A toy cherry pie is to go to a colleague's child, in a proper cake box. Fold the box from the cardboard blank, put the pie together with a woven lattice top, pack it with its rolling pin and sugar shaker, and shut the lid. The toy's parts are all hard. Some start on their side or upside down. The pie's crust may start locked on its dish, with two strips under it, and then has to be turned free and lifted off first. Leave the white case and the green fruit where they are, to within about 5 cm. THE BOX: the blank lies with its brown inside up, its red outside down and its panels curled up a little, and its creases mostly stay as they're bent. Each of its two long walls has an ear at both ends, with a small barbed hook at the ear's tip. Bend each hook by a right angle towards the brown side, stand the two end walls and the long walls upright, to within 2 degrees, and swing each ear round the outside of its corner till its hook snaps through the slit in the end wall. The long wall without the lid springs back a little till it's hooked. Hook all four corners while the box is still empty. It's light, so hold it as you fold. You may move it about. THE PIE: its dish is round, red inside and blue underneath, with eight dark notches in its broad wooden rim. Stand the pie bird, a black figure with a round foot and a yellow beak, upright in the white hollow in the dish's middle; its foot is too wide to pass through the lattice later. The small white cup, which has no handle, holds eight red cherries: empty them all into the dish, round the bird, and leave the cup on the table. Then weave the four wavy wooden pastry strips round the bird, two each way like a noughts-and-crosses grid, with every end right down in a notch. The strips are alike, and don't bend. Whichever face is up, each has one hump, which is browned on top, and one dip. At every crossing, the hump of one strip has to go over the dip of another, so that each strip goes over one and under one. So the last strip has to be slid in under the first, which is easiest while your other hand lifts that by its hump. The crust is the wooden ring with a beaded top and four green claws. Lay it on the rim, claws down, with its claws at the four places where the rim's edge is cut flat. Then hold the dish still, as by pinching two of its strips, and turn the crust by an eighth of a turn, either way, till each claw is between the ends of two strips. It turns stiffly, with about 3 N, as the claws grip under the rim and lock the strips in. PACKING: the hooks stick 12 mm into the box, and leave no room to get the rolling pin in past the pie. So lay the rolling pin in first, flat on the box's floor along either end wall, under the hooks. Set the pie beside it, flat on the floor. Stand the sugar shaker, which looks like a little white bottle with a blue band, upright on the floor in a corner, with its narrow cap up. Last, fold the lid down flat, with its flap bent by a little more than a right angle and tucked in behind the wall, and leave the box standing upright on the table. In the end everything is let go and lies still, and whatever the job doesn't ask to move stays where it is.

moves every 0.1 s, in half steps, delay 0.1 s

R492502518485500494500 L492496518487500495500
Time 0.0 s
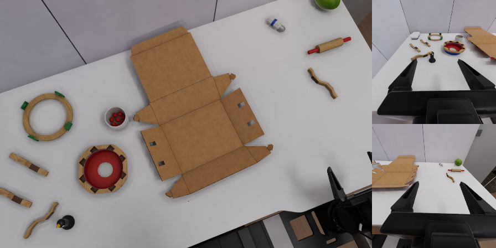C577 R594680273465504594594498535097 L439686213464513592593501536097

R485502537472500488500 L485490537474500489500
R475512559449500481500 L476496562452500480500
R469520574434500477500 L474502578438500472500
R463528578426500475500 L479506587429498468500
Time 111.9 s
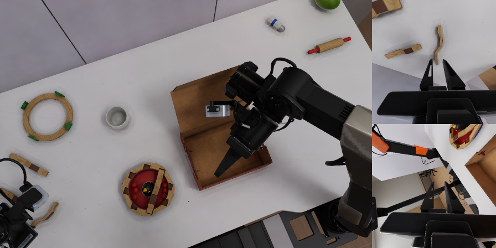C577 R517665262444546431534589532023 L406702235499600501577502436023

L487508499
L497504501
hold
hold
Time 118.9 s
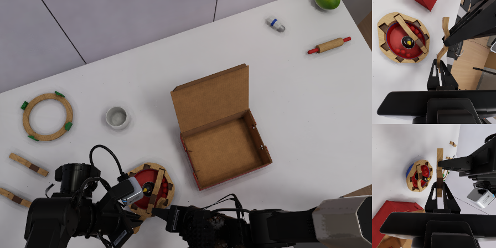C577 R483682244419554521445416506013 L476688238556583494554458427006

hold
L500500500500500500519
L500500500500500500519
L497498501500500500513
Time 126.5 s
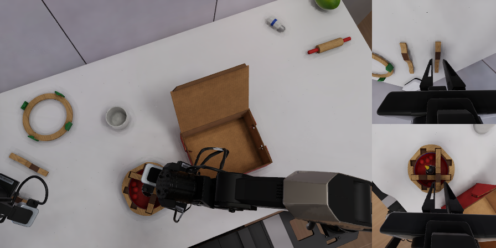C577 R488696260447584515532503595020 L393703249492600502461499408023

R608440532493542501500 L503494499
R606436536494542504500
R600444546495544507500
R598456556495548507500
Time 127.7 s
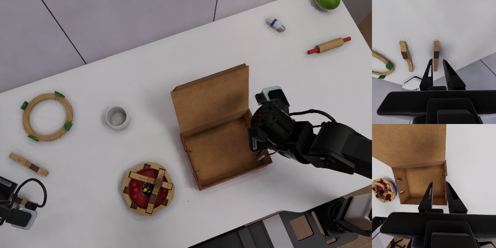C577 R544684294478588541597515521029 L393702248492600503461500408023

R589492578498554506505
R588496580498554506505
R590496581498556506500
R590496581498554504500
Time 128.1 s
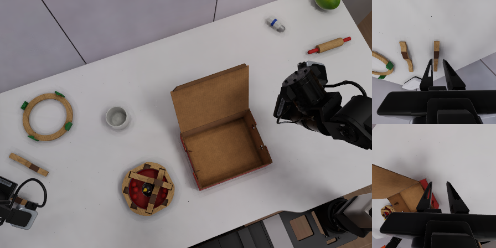C577 R562684309491589545597518484033 L393702248492600503461500408023

R590498581498554504500
R590498581498554504500
R591502584498554504500
R590504585498556504500
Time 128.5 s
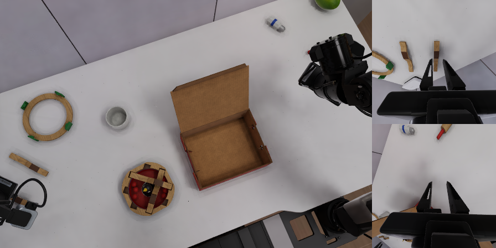C577 R580683324505590544584520449034 L393702248492600503461500408023

R579520585498552504500
R570532588499548502500
R557554591499544502500
R546568597499540502500
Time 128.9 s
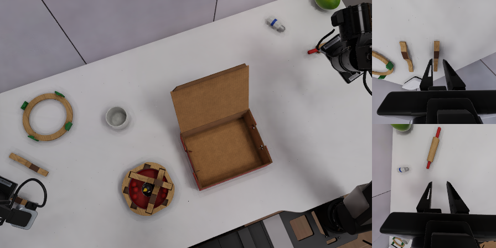C577 R595686339518590540560523423034 L393702248492600503461500408023

R539578594497536501500
R538580592497536501500
R529566566497526501500
R522552546496518498500
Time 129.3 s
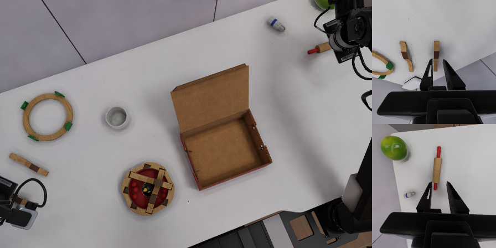C577 R602697356525590536539524411034 L393702248492600503461500408023

R512528522498510499500
R505508513
R504498506
R504494506
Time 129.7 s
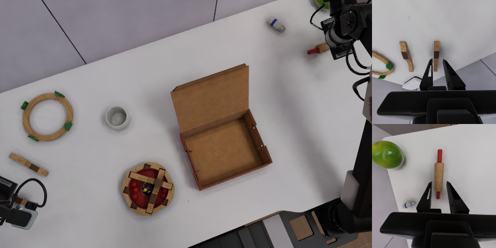C577 R603703359528591532534522409034 L393702248492600503461500408023

R504494506
R504494506
R505496504
R503496503
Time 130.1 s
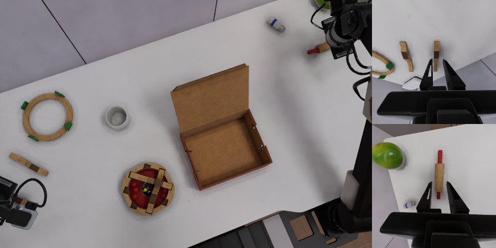C577 R604703360528591532534522409034 L393702248492600503461500408023

hold
hold
hold
hold
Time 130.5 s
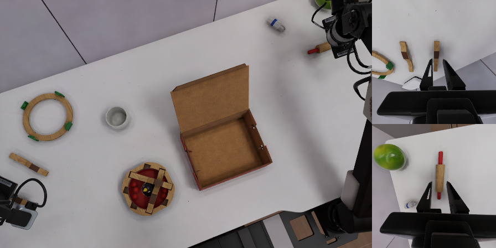C577 R604702360528590533534523409034 L393702248492600503461500408023

L497512501
L497526501
L499540502
L500544500
L500538500
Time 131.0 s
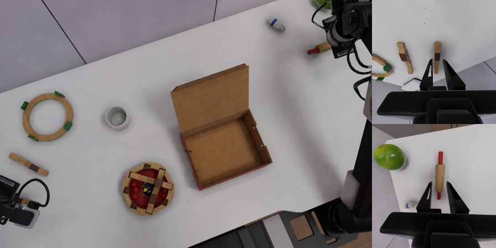C577 R604702360528590533534523409034 L393706249491599504461500408023

L501528498
L500514500499502497476
L500506500499502497476
L498504499500500500488
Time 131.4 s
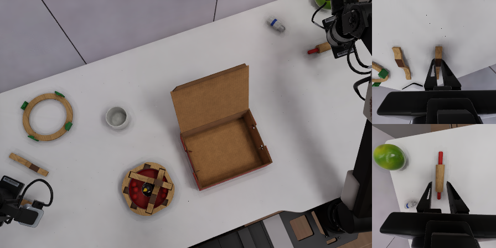C577 R604702360528590533534523409034 L393710249491600504461500408013

L498504499500500500488
L499502497498500499488
hold
L498504499
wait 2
L502482501
L504462502500500500490
L541458511506476500490
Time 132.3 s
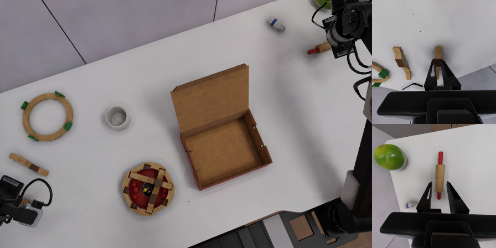C577 R604702360528590533534523409034 L393710249493600503460500408012

L579462518510452498490
L612464523510446496490
L620466524510442496490
L624468524510442496490
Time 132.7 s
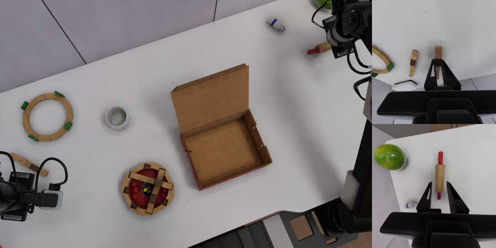C577 R604702360528590533534523409034 L408705252494600504497504400013

L624470524509444495490
L622470525509444493490
L620470524509442493490
L620472524507442494490
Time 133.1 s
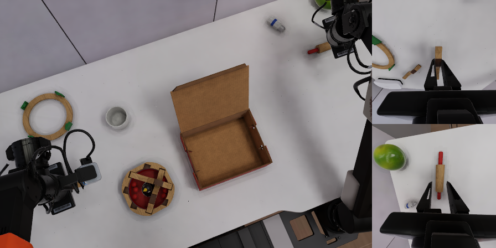C577 R604702360528590533534523409034 L431701257497600506544507411013

L623476523505444493490
L624476526504444491490
L624478524504444491490
L624480526501444492490
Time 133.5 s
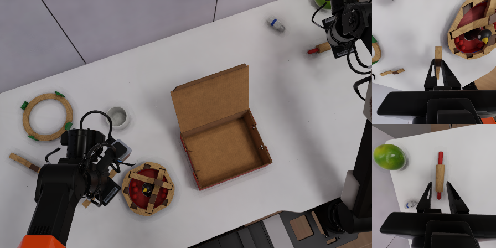C577 R604702360528590533534523409034 L455697262500600508581504441013

L624482524499444491490
L586510518500466494490
L546538509501488498490
L513540499497494501490
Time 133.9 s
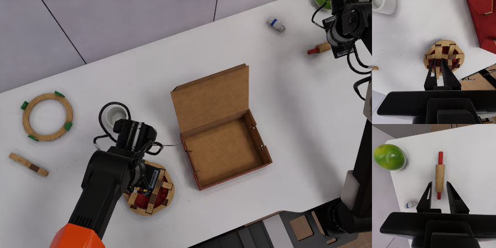C577 R604702360528590533534523409034 L474696266503600509596499471013

L503528497
L500512500
hold
L500496500
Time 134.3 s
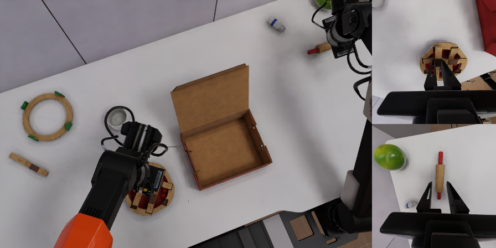C577 R604702360528590533534523409034 L475702265503600506596499472013

L500494500
L500494500
L500496500
hold
L500498500504500500490
L501496503507500499490
L500500500
L499506502
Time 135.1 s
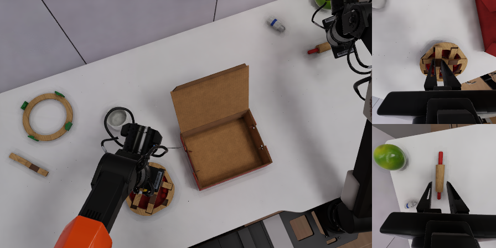C577 R604702360528590533534523409034 L475702266503600509596500472013

L493506501
L487504505
L488502502
L494500500
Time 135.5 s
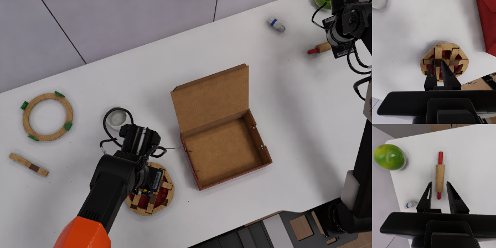C577 R604702360528590533534523409034 L474702266503600510596500472013

L498500490
L500500485
L500500489
L500498496
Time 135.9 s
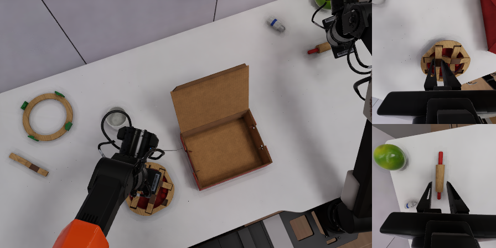C577 R604702360528590533534523409034 L474702264503600509596500473013

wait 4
L503502503
L505502504503502497490
L503506503500502500490
L502508501495500502490
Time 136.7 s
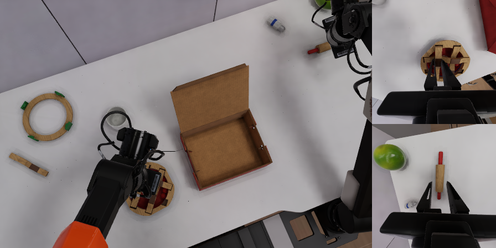C577 R604702360528590533534523409034 L474702265503599511596500472013

L502508501490500502490
L502510501490500502490
L501510503493500501490
L501508503495500502490
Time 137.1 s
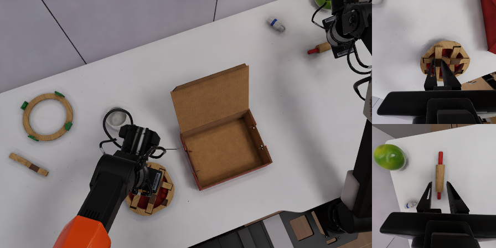C577 R604702360528590533534523409034 L474703265502600507596500472013

L501506503
L500506504
L501504503497500501514
L501504503497500501507
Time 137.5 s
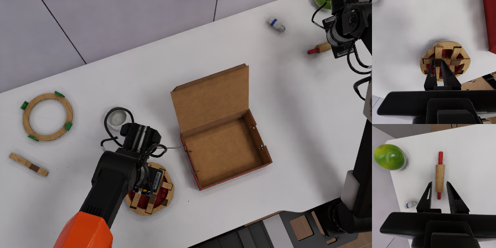C577 R604702360528590533534523409034 L474703265501600505596500472014

L501504503
hold
hold
hold
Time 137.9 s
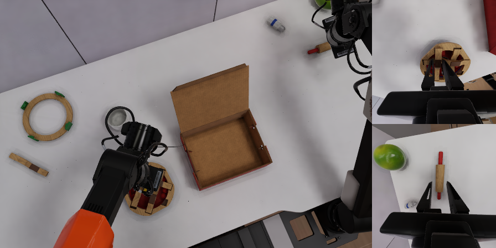C577 R604702360528590533534523409034 L474704265501600505596500472020

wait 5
L500500500500500500480
L500500500500500500480
L500500500500500500488
L500500500500500500488
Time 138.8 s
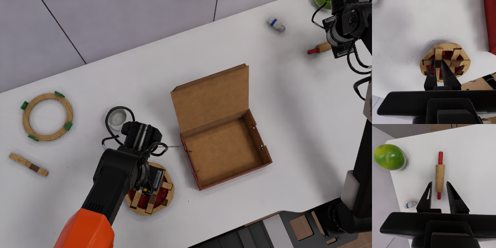C577 R604702360528590533534523409034 L474704265501600505596500472013

L500500500500500500488
L499500497
L499498497
L500498496
L498498495
L499502497
L499504497
L499504497501500498514
L498502495500500500507
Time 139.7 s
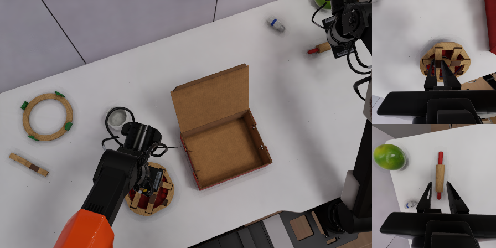C577 R604702360528590533534523409034 L474704265501600505596500472014

hold
hold
hold
hold
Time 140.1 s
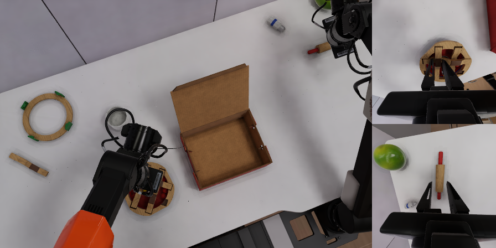C577 R604702360528590533534523409034 L474704264501600504596500472020

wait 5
L501482503
L501464503
L493448506503496499500
L484440506503492499500
L442464508506468500500
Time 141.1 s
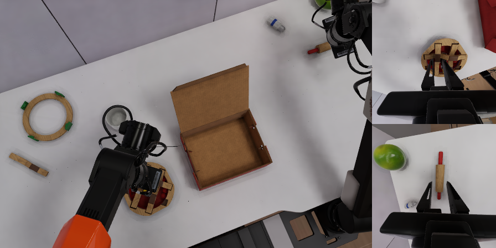C577 R604702360528590533534523409034 L473698264501600504596500473020

L407494511511446505500
L384510503510438506500
L384510503511438505500
L384508503511438505505
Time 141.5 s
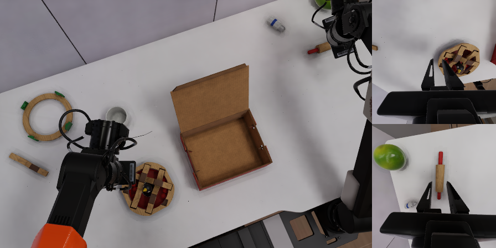C577 R604702360528590533534523409034 L457697266496599509600504507020

L384508503511438505505
L384512503511436505506
L382514503511436505500
L381514504511438505500
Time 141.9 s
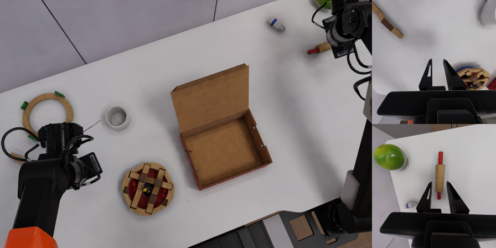C577 R604702360528590533534523409034 L435698268487598514587504549026

L383514505511438505500
L387518505510440506500
L389518506510442506500
L419514503507458503500
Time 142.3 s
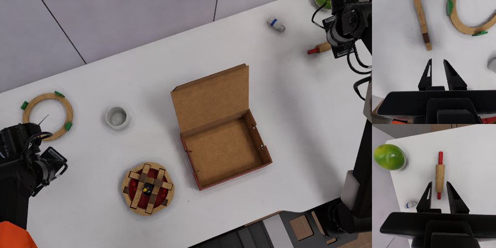C577 R604702360528590533534523409034 L413700269477596515558501581027

L445512503504474502500
L473508502502488501500
L488504504
L496502500
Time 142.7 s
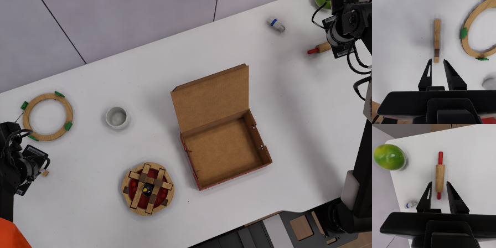C577 R604702360528590533534523409034 L404702269473595514545499589027

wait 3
L497510501
L496518500497500501500
L496528498
L496536500
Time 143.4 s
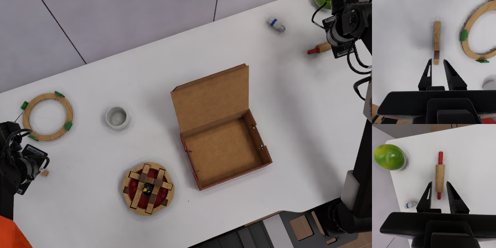C577 R604702360528590533534523409034 L403703270473595514544499590027

L493538501
L494536500
L496528498
L498520499
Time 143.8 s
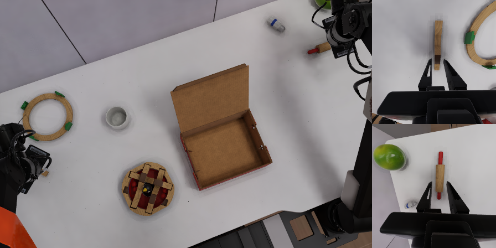C577 R604702360528590533534523409034 L401709270472595514543499590027

L500510500497502497473
L503506499499502497473
L502502501500502500487
L503502499498502499488
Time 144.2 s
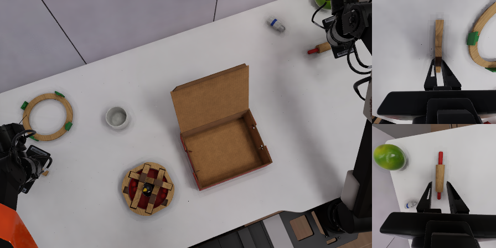C577 R604702360528590533534523409034 L401711270473595513544500590013

L503502497498502499488
L503502499498500499488
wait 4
L502482501
L502464501502500501490
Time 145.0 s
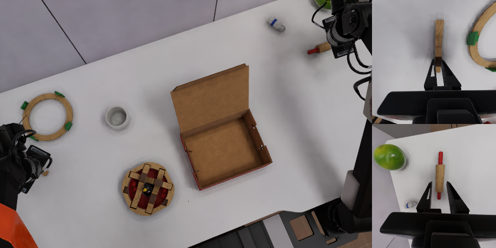C577 R604702360528590533534523409034 L401711270473595512544501590013

L516456502497526503490
L531456498489550506490
L545462495486562507490
L551470493484566506490
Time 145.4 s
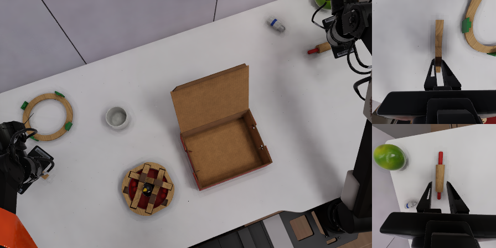C577 R604702360528590533534523409034 L405706269474596511563508577013

L552472489484568508490
L552474489482570508490
L554472490484572508490
L551472491484570508490
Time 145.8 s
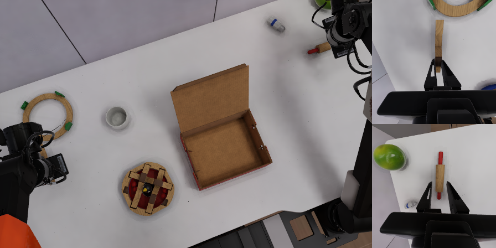C577 R604702360528590533534523409034 L415702267476597510592520534013

L551472491484570508490
L551472491484570508490
L551472493486570507490
L551472493486570507490
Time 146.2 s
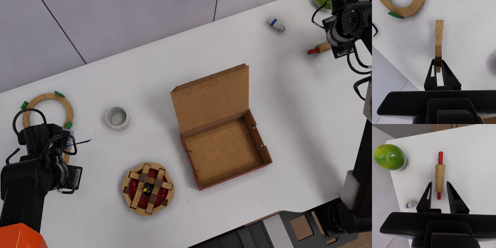C577 R604702360528590533534523409034 L425699265476597509595525481013

L551472493485570509490
L553472492484570508490
L553472492484570506490
L552474494484572506490
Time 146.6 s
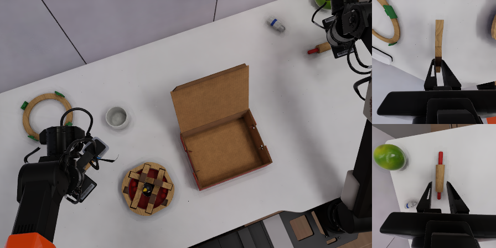C577 R604702360528590533534523409034 L434695262476597507572523434013

L551474493484572506490
L551474493486570507490
L551476491485570509490
L553476492484572508490
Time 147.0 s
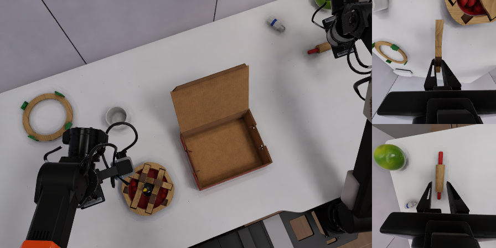C577 R604702360528590533534523409034 L444691260475597507528514405013

L553478492482572506490
L551480493484572506490
L544500494491546511490
L538520497499522513490
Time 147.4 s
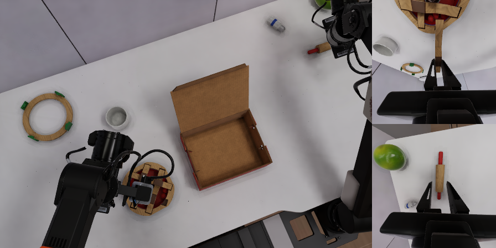C577 R604702360528590533534523409034 L453688258473596507479502402013

L534528497500510511490
L529524497502504510490
L522514498503502508490
L518506499
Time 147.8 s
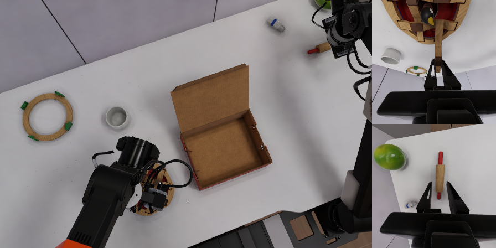C577 R604702360528590533534523409034 L459692257467594509473499404013

L510500502
L504498502
hold
L501496503
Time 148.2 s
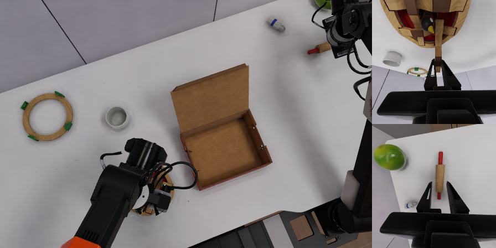C577 R604702360528590533534523409034 L460693257466594509472499404013

hold
L501496503
hold
L504500500
L509502499504500500490
L517508496502502494490
L523512492499502491490
L518514494495500485490
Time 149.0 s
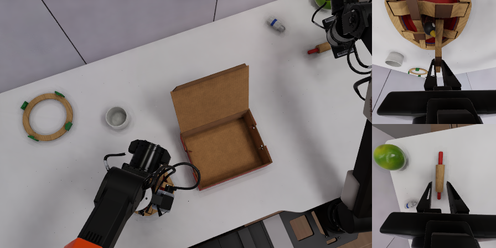C577 R604702360528590533534523409034 L462694257467594511472501404013

L514518497493500480490
L507518499493500475490
L503518497493498475490
L501514498493498475490
